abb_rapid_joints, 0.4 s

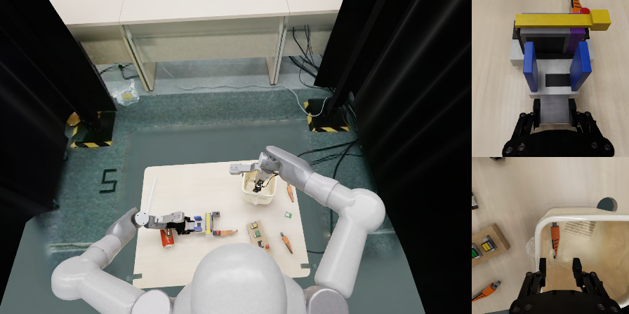R joints 102 28 -116 -80 53 48 50, 481 -106 178, 4 17 -98, 98 -21 0, 35. L joints -72 61 120 -78 -49 -24 -47, 351 212 27, 1 -77 -63, -100 -1 1, 36. Camera 48 -8 1299, 46 -1 -89, -6 -100 -2
T_ROB_R: MoveAbsJ [101.9,28.5,-115.8,-79.8,52.8,48.3,49.6], vmax, fine, tool0;
T_ROB_R: g_MoveTo 35.1;
T_ROB_L: MoveAbsJ [-71.8,60.7,120.0,-78.0,-49.1,-23.6,-46.6], vmax, fine, tool0;
T_ROB_L: g_MoveTo 36.0;

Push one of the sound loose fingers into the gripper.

T_ROB_R: MoveAbsJ [103.3,34.1,-111.2,-90.8,59.3,60.2,40.8], vmax, fine, tool0;
T_ROB_R: g_MoveTo 40.2;
T_ROB_L: MoveAbsJ [-72.0,60.8,120.0,-77.9,-49.1,-23.0,-46.4], vmax, fine, tool0;
T_ROB_L: g_MoveTo 0.0;
